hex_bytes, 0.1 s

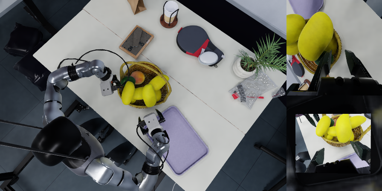R 21 929 170, -30 51 80, 91 -10 41, 78. L -131 966 306, 38 89 -27, -93 35 -14, 34. Camera 1075, 0 96 27, 100 0 0

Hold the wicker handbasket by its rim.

83182181E78E7C281C0E97F880183A80080080094A
